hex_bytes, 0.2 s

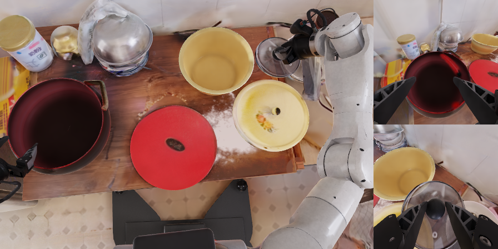R 306 848 512, -41 83 37, 68 1 73, 40. L -459 793 189, 20 60 77, 97 0 -25, 82. Camera 1032, 0 96 30, 100 0 0

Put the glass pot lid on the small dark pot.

5099F5524739828930FFF800800800800800800000
